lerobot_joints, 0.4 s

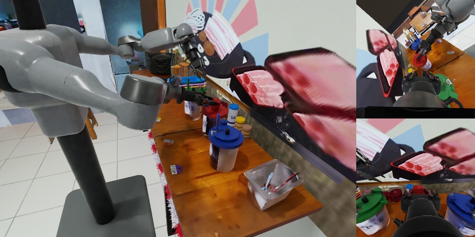R joints 17 54 -73 105 93 12 72, 663 -89 205, 94 -4 -33, -4 -100 0, 48. L joints -15 -61 27 -59 -7 -10 76, 662 57 265, 16 -69 -71, -80 33 -50, 22. Camera 266 -771 590, 25 81 -53, 96 -29 -1
{"right_j1.pos": 16.6, "right_j2.pos": 54.1, "right_j3.pos": -73.4, "right_j4.pos": 104.6, "right_j5.pos": 93.1, "right_j6.pos": 11.7, "right_j7.pos": 71.7, "right_grip.pos": 54, "left_j1.pos": -15.1, "left_j2.pos": -60.8, "left_j3.pos": 27.5, "left_j4.pos": -59.3, "left_j5.pos": -6.5, "left_j6.pos": -9.8, "left_j7.pos": 75.8, "left_grip.pos": 24}

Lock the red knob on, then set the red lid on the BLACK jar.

{"right_j1.pos": 16.0, "right_j2.pos": 54.4, "right_j3.pos": -73.7, "right_j4.pos": 103.9, "right_j5.pos": 92.5, "right_j6.pos": 12.2, "right_j7.pos": 71.3, "right_grip.pos": 5, "left_j1.pos": -15.1, "left_j2.pos": -60.8, "left_j3.pos": 27.5, "left_j4.pos": -59.3, "left_j5.pos": -6.5, "left_j6.pos": -9.8, "left_j7.pos": 75.8, "left_grip.pos": 25}
